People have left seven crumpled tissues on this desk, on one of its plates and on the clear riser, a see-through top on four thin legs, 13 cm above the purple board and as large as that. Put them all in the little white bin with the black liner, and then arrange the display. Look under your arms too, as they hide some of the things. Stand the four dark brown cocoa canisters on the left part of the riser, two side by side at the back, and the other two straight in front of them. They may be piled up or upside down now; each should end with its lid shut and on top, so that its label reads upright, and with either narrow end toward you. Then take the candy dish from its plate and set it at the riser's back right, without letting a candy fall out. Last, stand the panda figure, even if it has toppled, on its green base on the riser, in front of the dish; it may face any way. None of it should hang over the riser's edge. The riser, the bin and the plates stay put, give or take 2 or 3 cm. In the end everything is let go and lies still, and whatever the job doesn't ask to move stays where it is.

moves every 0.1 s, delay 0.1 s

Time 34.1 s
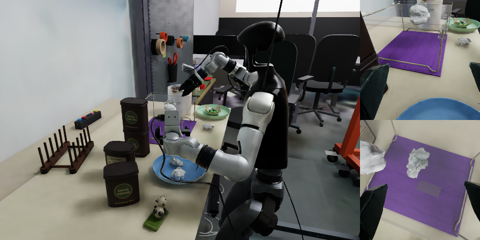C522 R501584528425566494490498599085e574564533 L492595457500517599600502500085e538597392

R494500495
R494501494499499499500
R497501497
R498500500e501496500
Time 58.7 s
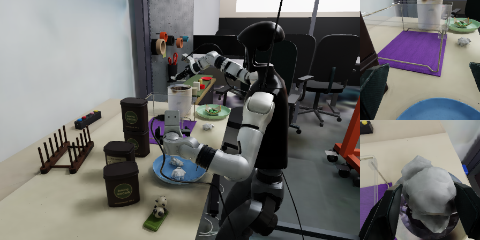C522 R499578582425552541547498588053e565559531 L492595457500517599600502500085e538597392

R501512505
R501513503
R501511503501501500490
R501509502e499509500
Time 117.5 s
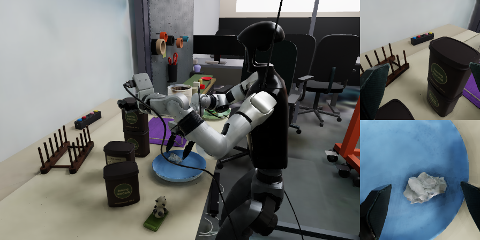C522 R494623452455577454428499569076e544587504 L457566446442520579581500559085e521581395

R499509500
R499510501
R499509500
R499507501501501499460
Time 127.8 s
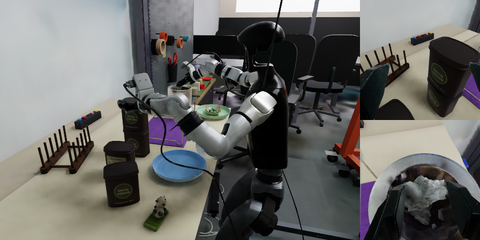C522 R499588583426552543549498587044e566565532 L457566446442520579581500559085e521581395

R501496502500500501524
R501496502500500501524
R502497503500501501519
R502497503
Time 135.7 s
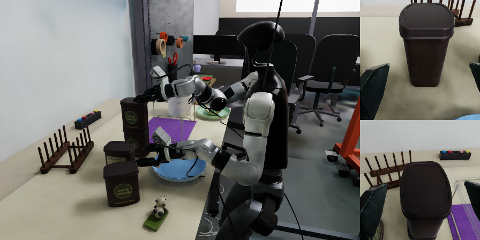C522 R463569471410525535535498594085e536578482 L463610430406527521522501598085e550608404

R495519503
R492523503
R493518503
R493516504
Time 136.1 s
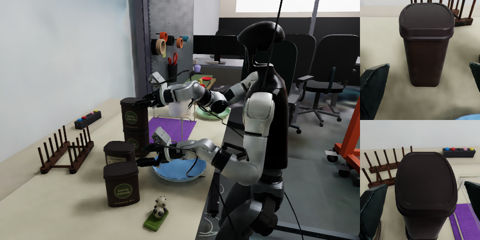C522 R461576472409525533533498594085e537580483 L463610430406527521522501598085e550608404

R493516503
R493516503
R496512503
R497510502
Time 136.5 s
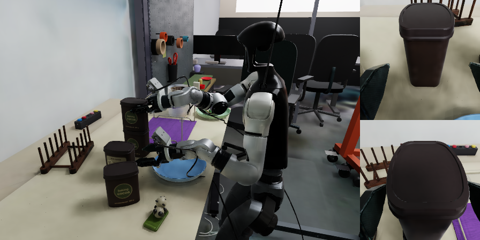C522 R459581473409525533533498594085e537581483 L463610430406527521522501598085e550608404

R497509501
R496509502
R497508501
R498508501
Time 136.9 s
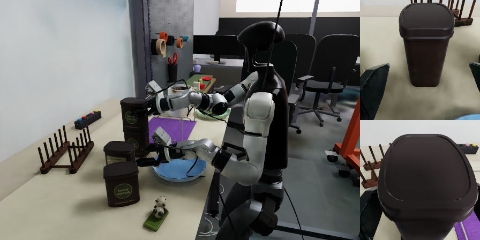C522 R458583473409525533534498594085e538582483 L463610430406527521522501598085e550608404

R498509501
R498507501
R499504501500499500460
R500503500500499500460
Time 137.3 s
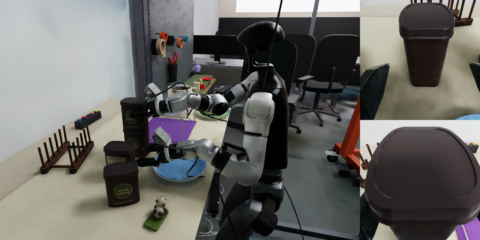C522 R457585474409525533534498594078e538582483 L463610430406527521522501598085e550608404

R500502499500499500460
R500502500500500500460
R500502500500500500460
R500502500500500500460
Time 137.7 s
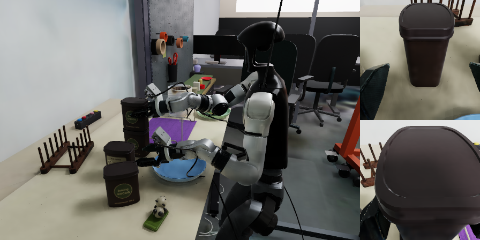C522 R457585473409525532533498595065e538582483 L463610430406527521522501598085e550608404

R500502500
R500502500
R501502501
R501502501
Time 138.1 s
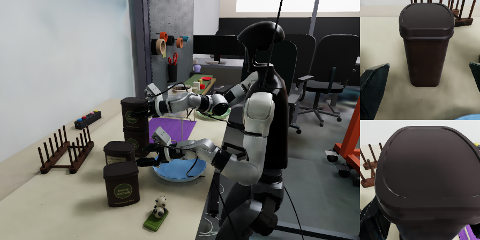C522 R457585473408524532533498595065e538582483 L463610430406527521522501598085e550608404

hold
hold
R500502500
R500502500
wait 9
R501494500
R501487500
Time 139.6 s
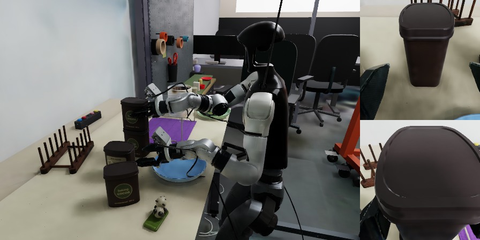C522 R457585473408524532532498595065e538582484 L463610430406527521522501598085e550608404

R501478501
R500469502
R500462513499499504490
R501460522499498505490
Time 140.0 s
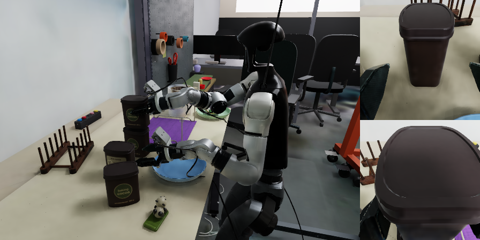C522 R457581475409528532532496595065e537580486 L463610430406527521522501598085e550608404

R504465531499498505490
R505470531499497504490
R505473531499496505490
R506477533499496504490
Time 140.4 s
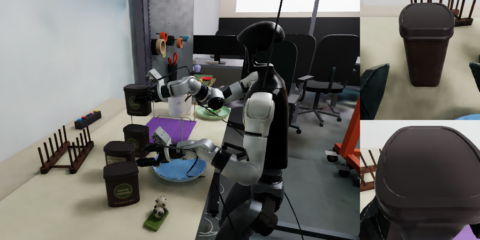C522 R458574487409527531531495595065e537579493 L463610430406527521522501598085e550608404

R507478533498497504490
R507477534498497504490
R504480520498498505490
R505482522499499505490
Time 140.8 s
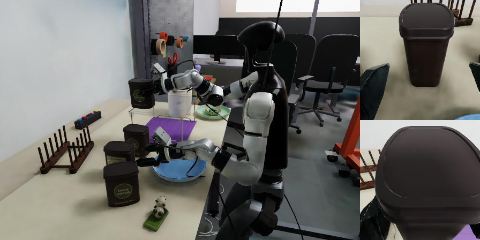C522 R461571502408527529529495596065e540579504 L463610430406527521522501598085e550608404

R507483528498499504490
R509481538499500504490
R505482524498499505490
R506485522498498505490
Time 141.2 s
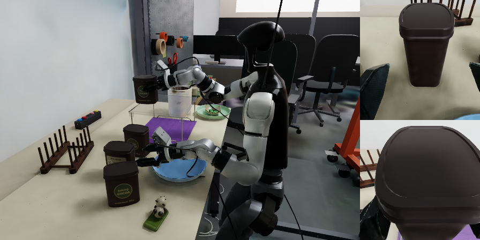C522 R464571512408528529528495596065e543578511 L463610430406527521522501598085e550608404

R508487526498498505490
R509485533499501505490
R507488526499500505490
R506490520499499505490
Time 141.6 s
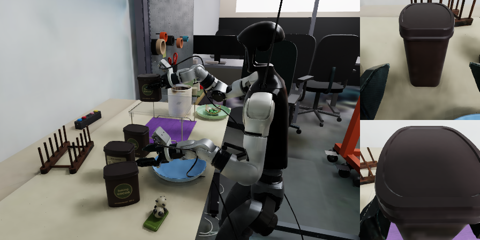C522 R466572521408529527527496596065e547578516 L463610430406527521522501598085e550608404

R506491519499499505490
R503486512499500506490
R500487508500500507490
R500489506500500507490
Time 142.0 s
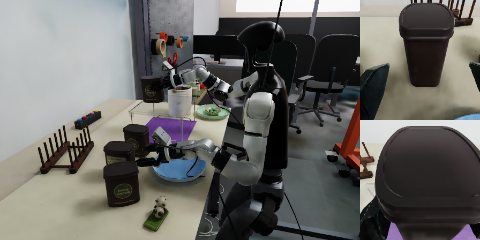C522 R468575526408531525525497597065e551579519 L463610430406527521522501598085e550608404

R500491506500501506490
R500490505500501506490
R499487504500501506490
R499488503501501506490
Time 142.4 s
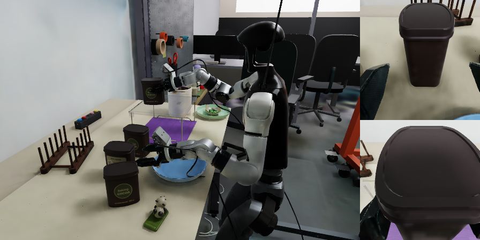C522 R469579527408531525525497597065e552581519 L463610430406527521522501598085e550608404

R499488503501501506490
R499490503501501506490
R499489502501501506490
R499488502500501505490
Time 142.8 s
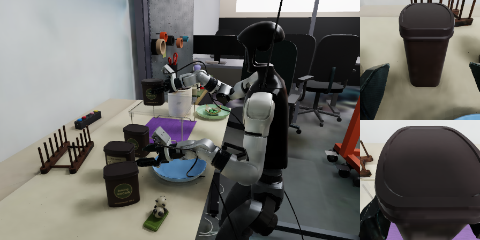C522 R469579527408529525525497597065e553582519 L463610430406527521522501598085e550608404

R499488502500501504490
R499488502500500504490
R499488502500500504490
R499488502500501504490
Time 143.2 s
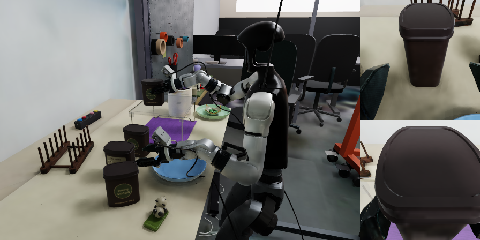C522 R469579527407529525525497597065e553582519 L463610430406527521522501598085e550608404

R499488503500501504490
R499488503500501504490
R499488502500501504490
R499488503500501504490
R499488503500501504490
R499488503500501504490
R499488503500501504490
R499488503500501504490
R499489503500501503490
R499489502500501503490
R500492501
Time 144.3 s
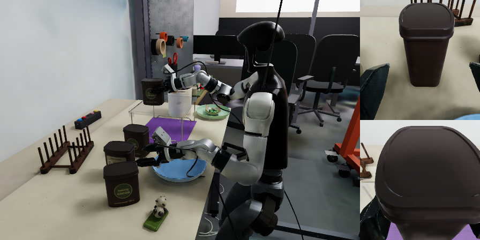C522 R469578527407528525525498597065e553582519 L463610430406527521522501598085e550608404

R500493501
R500493500
R500494500
R500494500
R500494500
R500494500
R500494500
R499495500
R499496500
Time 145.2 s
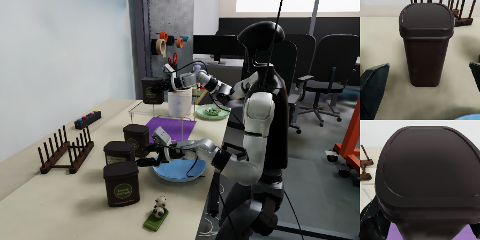C522 R469577527407527525526498597065e553582520 L463610430406527521522501598085e550608404

R499497500
hold
hold
hold
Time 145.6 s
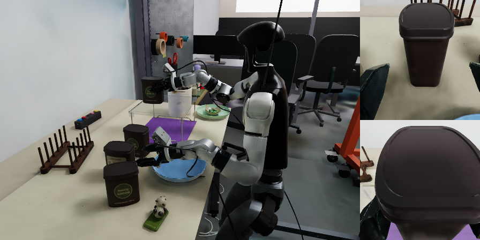C522 R469577527407526525526498597065e553582520 L463610430406527521522501598085e550608404

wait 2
R500504500
R500508500
R500510500
R500511499
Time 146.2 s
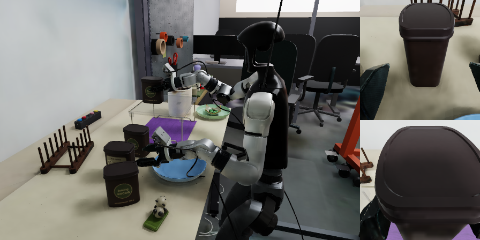C522 R469577528407525526526498596065e553582520 L463610430406527521522501598085e550608404

R500510498
R500510498
R500508498
R499506498
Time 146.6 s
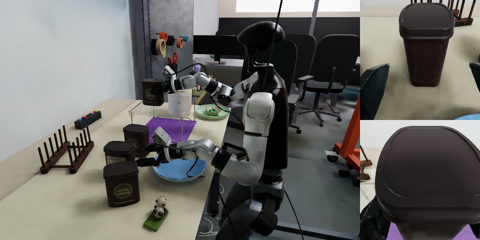C522 R469579528407525526527498596065e554583519 L463610430406527521522501598085e550608404

R500506498500499499522
R500506499500500499522
R501506498500500498517
R501509498
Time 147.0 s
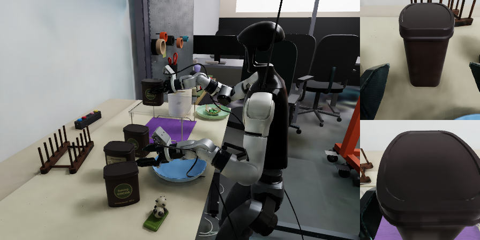C522 R468578528406523526527499596084e554583519 L463610430406527521522501598085e550608404

R501509498500499497500
R501509497500499497500
R501509498
R507507497
R513506495
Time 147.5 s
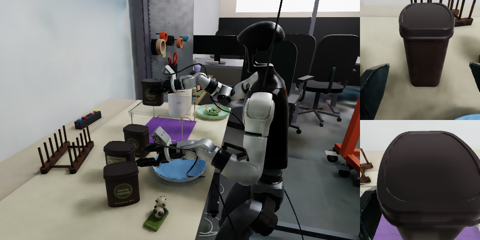C522 R468578528406523526527498596085e554584520 L463610430406527521522501598085e550608404

R522504493500499497500
R527504492499499497500
R534500491499499497500
R538498491499499497500
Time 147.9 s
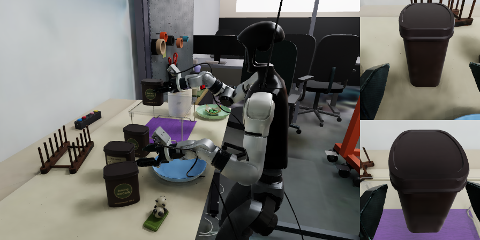C522 R477576526406523527527499596085e558586521 L463610430406527521522501598085e550608404

R528501494500499497500
R525502501500498497500
R525504508500499497500
R528504518500499497500
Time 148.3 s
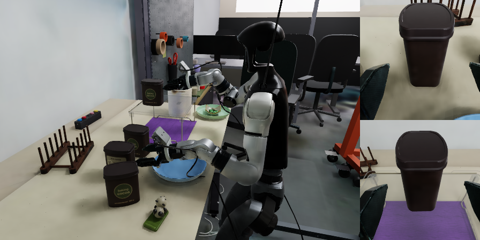C522 R487573527406522526527498596085e564587523 L463610430406527521522501598085e550608404

R526502524499498497500
R517504519499499497500
R514503516498499497500
R514504517498499496500
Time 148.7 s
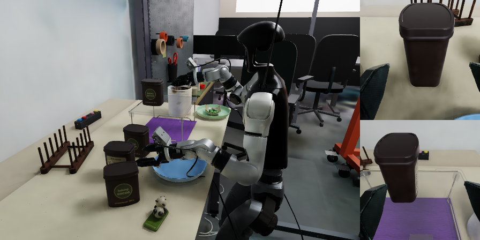C522 R493570533406521526526498597085e571585527 L463610430406527521522501598085e550608404

R515504520499500496500
R511507514498500496500
R509508512498500496500
R509508512498501495500
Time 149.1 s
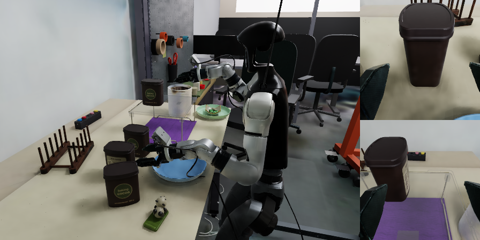C522 R497568539405520525525498597085e575583529 L463610430406527521522501598085e550608404

R509508512499501495500
R507509510498500495500
R507510509498500495500
R507510509498501495500
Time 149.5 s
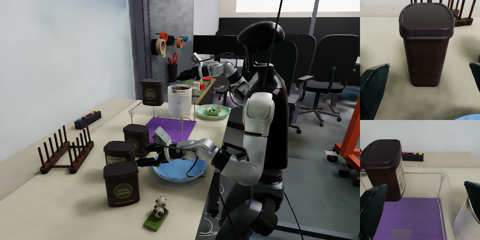C522 R499566541405521525525498597085e577582530 L463610430406527521522501598085e550608404

R507510509498501495500
R506510508498501495500
R505511506498501495500
R504513504498501495500
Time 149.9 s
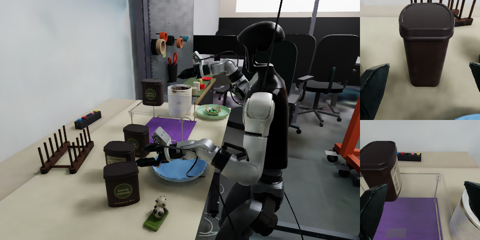C522 R500565544406521526526498597085e578580530 L463610430406527521522501598085e550608404

R503513503499500496500
R503513502499500496500
R503512503499501496500
R503511503499501496500
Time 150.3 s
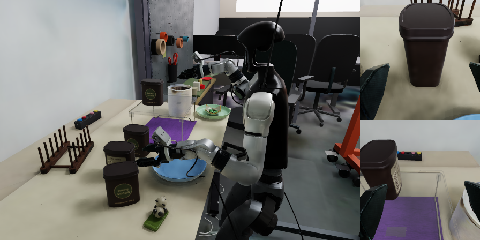C522 R500565543406522525525499597085e578580530 L463610430406527521522501598085e550608404

R502512503499501496500
R502512502499501496500
R502512502499501496500
R502512502499501495500
R502512502498500495500
R502513502498500495500
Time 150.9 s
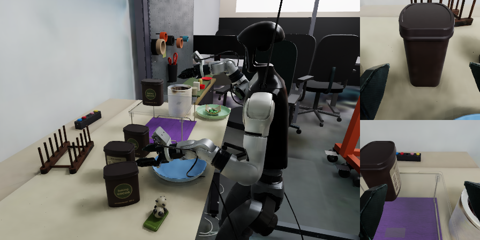C522 R500565544406521526526498597085e578580530 L463610430406527521522501598085e550608404

R502514502498500495500
R502513501499500496500
R502513501499500496500
R502513502499501496500
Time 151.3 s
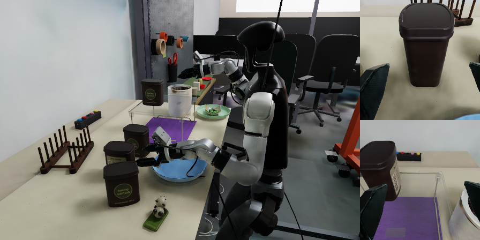C522 R500565544406521525526498597085e578580530 L463610431406527521522501598085e550608404

R502513502499501495500
R502513502498501495500
R502513501498500495500
R502514501498500496500
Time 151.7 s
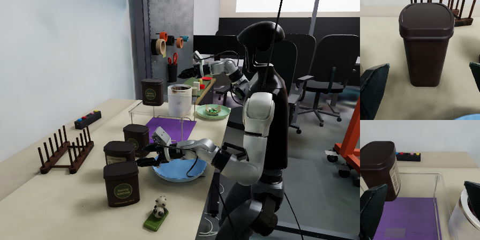C522 R500565544406521526526498597085e578580530 L463610430406527521522501598085e550608404

R502514502498500496500
R502513502499500496500
R502512502499501496500
R503512503499501495500
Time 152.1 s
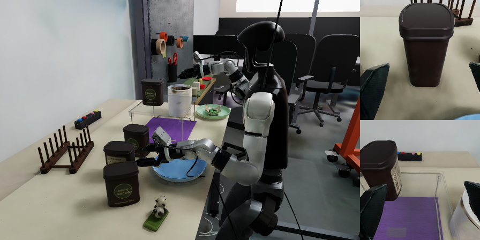C522 R500565543406521525525499597085e578580530 L463610430406527521522501598085e550608404

R503513502499501495500
R502513502498500495500
R502512502498500496500
R502512502498500496500
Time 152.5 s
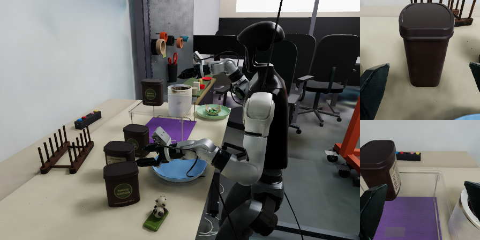C522 R500565544406522526526498597085e578580530 L463610430406527521522501598085e550608404

R502512502499501496500
R502512502499501496500
R502512502499501496500
R502513501498500496500
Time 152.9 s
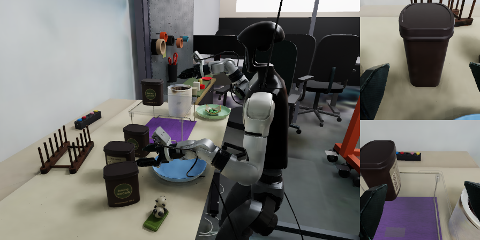C522 R500565544406521526526498597085e578580530 L463610431406527521522501598085e549608405

R502513501498500496500
R502513501498500496500 L496500501500497500500
R502513501498500496500 L493499501500495500500
R502513501498500496500 L484502503500495500500
R502509501499501497500 L477505504499496499500
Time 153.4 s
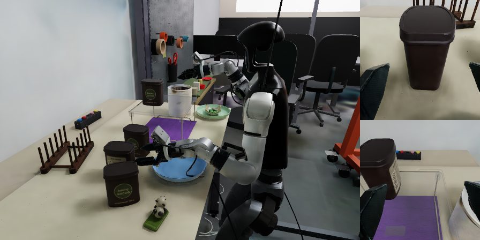C522 R500566544406522525526498597085e578581530 L460610431405526517518500598085e547608407

R502509502499501497500 L474507504
R502509502499500497500 L477508503
R502508501499500497500 L481508502
R501508501499500497500 L486505502
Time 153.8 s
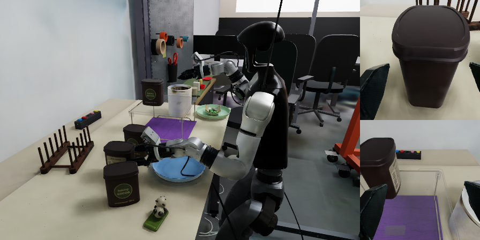C522 R501566544406523525525499597085e578581530 L452613432405528514515500599085e541608410

R502507502499501497500 L488502502
R502507502499501497500 L489500501
R501508502499501497500 L490500502
R501507502 L491499501
